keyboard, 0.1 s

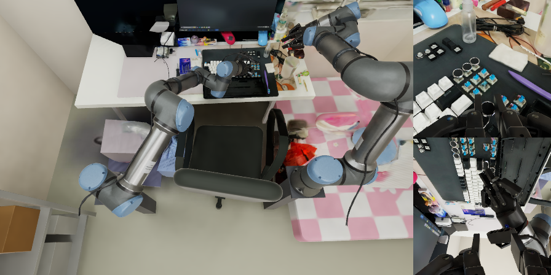R 385 823 912, -77 63 9, -3 11 -99, 36. L 249 1032 943, 58 59 56, 70 -1 -71, 16. Camera 1101, -1 91 42, 100 1 0

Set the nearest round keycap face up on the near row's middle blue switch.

R> x1 L> d2 f1 w2 x15
